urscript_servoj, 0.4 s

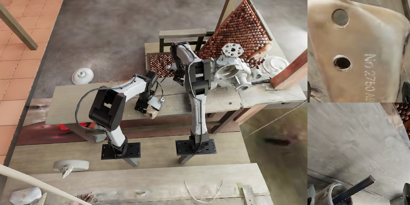R joints 8 131 110 -79 19 -42, 411 -197 57, -10 -35 -93, 79 -59 14, 98. L joints -30 96 60 -53 0 85, 245 58 40, 1 0 -100, -90 43 -1, 97. Camera -175 14 876, 46 0 -89, -5 -100 -2
servoj([0.1459, 2.2822, 1.9284, -1.3715, 0.3373, -0.7331]) # right
rq_move(1) # right
servoj([-0.5313, 1.6770, 1.0445, -0.9283, -0.0080, 1.4795]) # left
rq_move(2) # left

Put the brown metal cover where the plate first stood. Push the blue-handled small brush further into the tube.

servoj([0.1127, 2.4207, 2.0740, -1.5361, 0.2334, -0.9197]) # right
rq_move(0) # right
servoj([-0.5360, 1.6995, 1.0003, -0.8843, -0.0056, 1.4669]) # left
rq_move(0) # left
